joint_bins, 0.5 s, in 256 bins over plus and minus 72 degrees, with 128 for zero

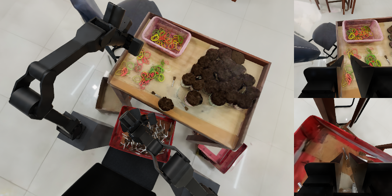R joints 71 138 68 0 18 27, 191 87 16, 39 21 -89, 64 -76 10, 15. L joints -6 98 78 -33 1 0, 450 259 307, 59 -8 -80, -12 -99 1, 17. Camera 106 10 921, 22 9 -97, 44 -90 1

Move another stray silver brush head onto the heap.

128 129 128 129 128 129 0 128 128 128 128 128 128 51
